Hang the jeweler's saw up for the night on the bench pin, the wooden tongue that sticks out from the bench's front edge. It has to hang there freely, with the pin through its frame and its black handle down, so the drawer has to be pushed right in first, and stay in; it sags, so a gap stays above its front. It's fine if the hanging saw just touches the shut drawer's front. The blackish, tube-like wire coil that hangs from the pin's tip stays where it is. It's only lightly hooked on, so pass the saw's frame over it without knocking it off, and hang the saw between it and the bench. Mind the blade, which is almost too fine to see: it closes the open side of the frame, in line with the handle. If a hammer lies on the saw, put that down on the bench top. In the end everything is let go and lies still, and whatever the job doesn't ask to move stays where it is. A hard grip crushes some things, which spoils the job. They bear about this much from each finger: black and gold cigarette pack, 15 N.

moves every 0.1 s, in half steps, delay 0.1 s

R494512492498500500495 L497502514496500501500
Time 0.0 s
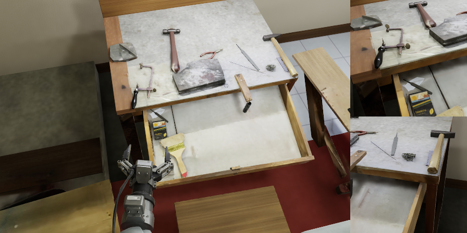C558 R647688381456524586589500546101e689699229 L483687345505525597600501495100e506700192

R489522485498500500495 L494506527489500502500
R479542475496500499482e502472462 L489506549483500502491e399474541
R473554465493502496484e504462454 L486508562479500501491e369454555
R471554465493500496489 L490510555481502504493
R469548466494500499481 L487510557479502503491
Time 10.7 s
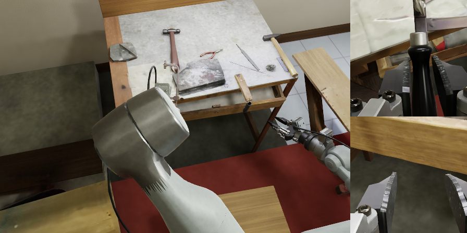C558 R604756405446538575582504557043e683714268 L492718398496576564600509496016e488587296

R526476483507490506500 L547526465509502496490e480522500
R526480485507490506513 L548528470509500496490
R524468475510482508513 L553522481519500498490
R544462477511482507509 L572542463517504496490
R530480486505490505500 L547532474509502496490e482544516
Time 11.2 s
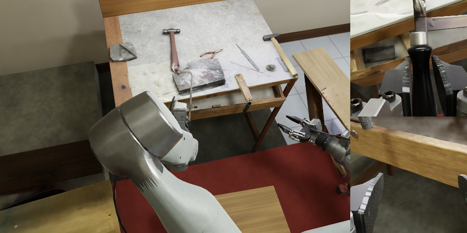C558 R611747399432527568572504569061e693707265 L504723391497565576600508497016e485593300

R527480488507490506513 L546534478511502496490e476558517
R526468475510484508513 L554528488521500497490
R542464477510482508510 L572548473517502496490
R527480488505490505500 L548536480509502498490e487566522
R527482490505492503512 L544536487511502496490e459590501
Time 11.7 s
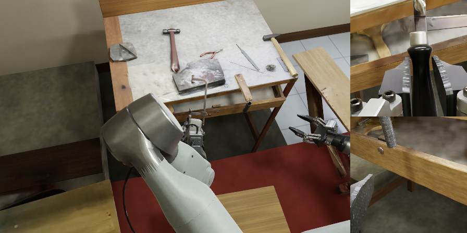C558 R617739394422517560561503579074e699702265 L517730387500553585600507496016e485609309

R526470477508484508512 L548536494520498494490
R537464480510482508509 L566552488520500494490
R526482494505492503500 L539536490509500496490e468602487
R516488500503496503505 L536538496509498496490e487594493
R512486492503494505505 L546534504519498496490
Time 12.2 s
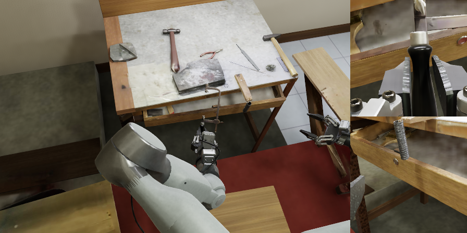C558 R622733389415510552552501585086e702700266 L528737386501540592600506497016e477635308

R516486493505494503500 L564554498520502494490
R513490499 L540538497511502496490e500596484
R507496504 L533538501511498496490e504596480
R503496503 L545538508519498496490
R502496502 L561554503521500497490
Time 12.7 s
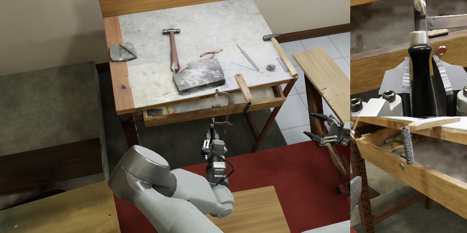C558 R624732388413507549549500587090e702699267 L540744387502524597600503497016e479659307

R502496502 L539538501513500499490e516588473
R502496502 L532538503511498498490e515588462
L541538507517498498490
L558550505519500496490
L561548510519500498490e560604460
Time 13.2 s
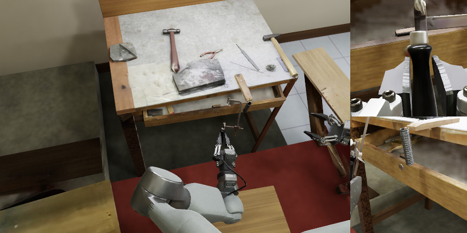C558 R624731388413507549549500587090e702699267 L552753388503508600600502496016e488682303

L552542514515498497490e557598449
L544536512513498497490
L523522507506498499490
L517516508504498501490
L524510512504500499490e526540465
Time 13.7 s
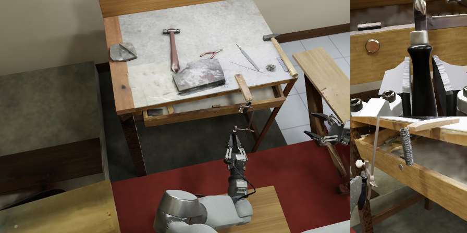C558 R624731388413507549549500587090e702699267 L563761391503497600600501497016e501701294

L535510510505502497490e530546458
L517514506503496497490
L515508507
L517504506502500500490
L515504505e516528465
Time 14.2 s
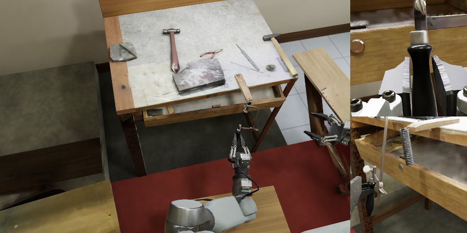C558 R624731388413507549549500587090e702699267 L568762393503494600600501497016e507708289

L516504504502500498490e518532457
L505510503
L507506504502500498490
L512500503e511512486
L506502499e505510485
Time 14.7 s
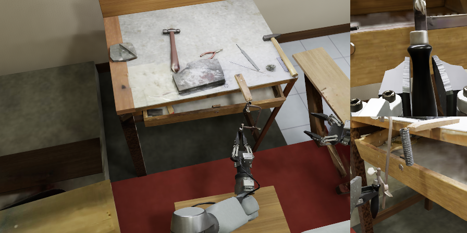C558 R624731388413507549549500587090e702699267 L571763395504491600600501496016e510712285

L500504498
hold
hold
L502502498
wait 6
L501500504
L502502509
L500502520
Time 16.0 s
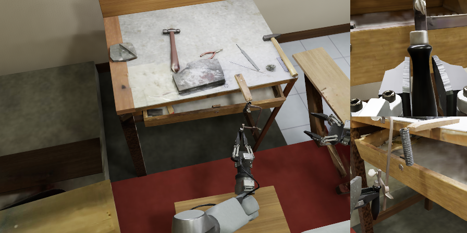C558 R624731388413507549549500587090e702699267 L572763395504491600600500496016e511713283

L495502532e517512487
L491498539e520514486
L481504539
L485504540
L486498542
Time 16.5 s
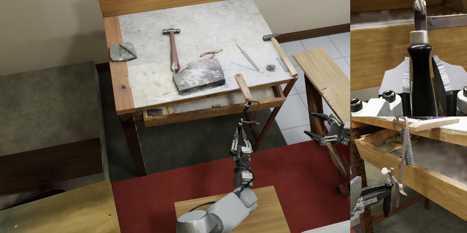C558 R624731388413507549549500587090e702699267 L571764403504492600600500496016e515715282

L486496542e521506499
L487498538e522508495
L485504523
L490506518
L496504520500498498490
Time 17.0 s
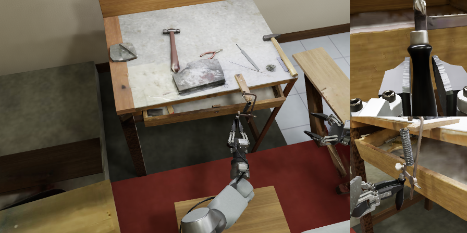C558 R624731388413507549549500587090e702699267 L569764411504491600600500496016e520715284

L496502520e525506499
L497502512e518508492
L492510506
L499514506500498498490
L503512507
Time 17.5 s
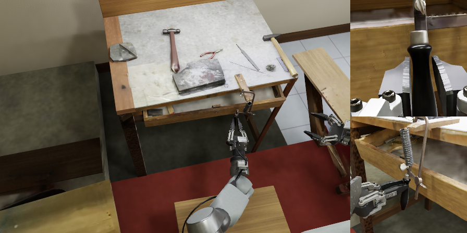C558 R624731388413507549549500587090e702699267 L569765414504490599600500496016e525716283

L491516502497494493490
L490516500499496496490
L490514500
L496504501
hold
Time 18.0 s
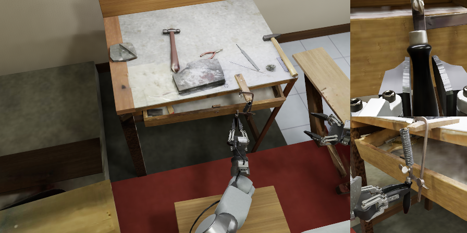C558 R624731388413507549549500587090e702699267 L570767415503491600600497497016e532719279

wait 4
L498502500500500500527
L500502500500500500527
L500500500500500500523
L500500500500500500507
hold
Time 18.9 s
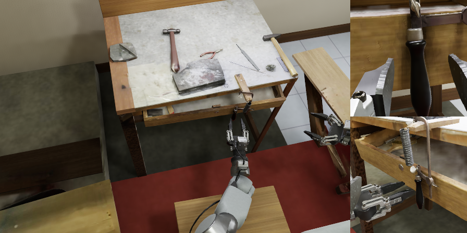C558 R624731388413507549549500587090e702699267 L570767415503491600600497497041e532719280

hold
hold
hold
L499500487
L500500473
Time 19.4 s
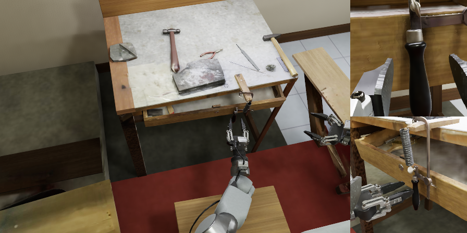C558 R624731388413507549549500587090e702699267 L570767415503491600600497497041e531719279

L499500449498500500506
L499496430498502500506
L500494445
L495488448497502497510
L490478442495500497510
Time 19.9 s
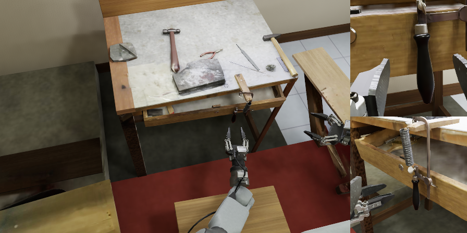C558 R624731388413507549549500587090e702699267 L567767403503493600600498497048e522721268

L488480442495500497507
L494480452495502497512
L494478462497502497511e470500452
L491482467497500497508e477500456
L492488474
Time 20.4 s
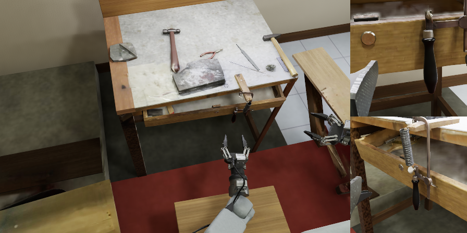C558 R624731388413507549549500587090e702699267 L564763392503498600600496497065e511721257

L492488480497500497500
L493492484
L495490487
L495494487
L495494487498500500500
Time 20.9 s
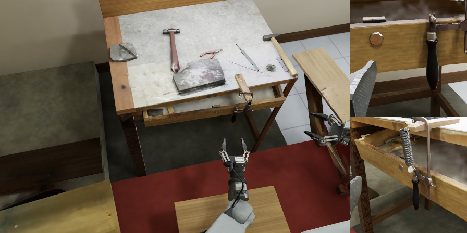C558 R624731388413507549549500587090e702699267 L562761387503500600600495497066e507720252

L495494485
L496494489
L499498494
Le505502489
Le505502489
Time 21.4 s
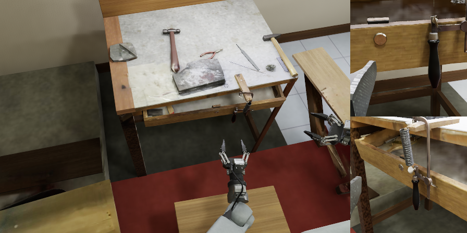C558 R624731388413507549549500587090e702699267 L561760385503500600600495497066e505720249

hold
hold
hold
hold
hold
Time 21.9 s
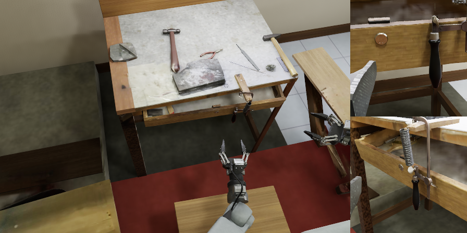C558 R624731388413507549549500587090e702699267 L561760385502501600600495498066e506720249

hold
hold
hold
hold
hold
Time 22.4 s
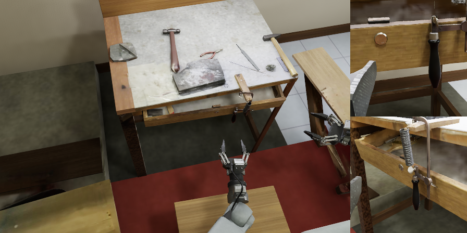C558 R624731388413507549549500587090e702699267 L561760385502501600600495498066e506720248

hold
hold
hold
hold
hold
